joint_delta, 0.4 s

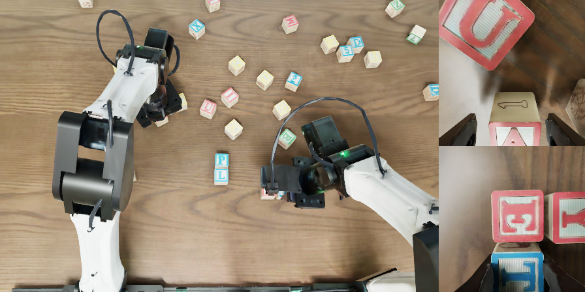R joints 19 90 42 -34 -20 -69, 228 -108 26, 0 36 -93, 100 0 1, 30. L joints -11 124 92 -57 0 -41, 404 175 25, 0 1 -100, 50 -86 0, 50. Camera 35 63 900, 32 -3 -95, -1 -100 3

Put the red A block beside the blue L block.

R498503502499494499523 L500500500500500500465
